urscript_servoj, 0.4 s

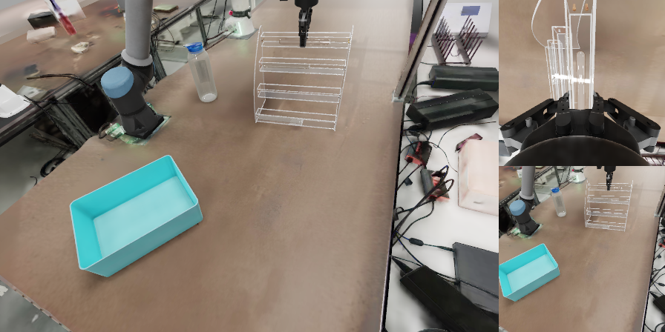R joints -161 -62 67 -95 -90 191, 608 348 279, -1 0 -100, -14 99 0, 39. Camera 840 -540 661, -34 56 -76, 91 41 -11
servoj([-2.8145, -1.0871, 1.1762, -1.6541, -1.5694, 3.3256])
rq_move(137)

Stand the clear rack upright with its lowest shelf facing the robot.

servoj([-2.9478, -1.1157, 1.2180, -1.6688, -1.5679, 3.6182])
rq_move(255)
